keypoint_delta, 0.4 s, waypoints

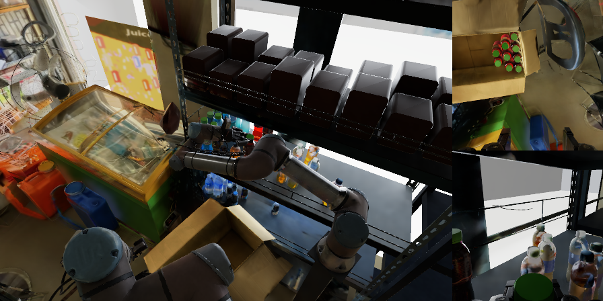R 123 823 993, 92 33 20, 21 1 -98, 40. L -266 637 272, -23 91 35, -79 3 -61, 57. Camera 1055, 0 67 74, 100 0 0

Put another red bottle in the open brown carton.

R502500430486499512478499594 L500500500496500497503500503
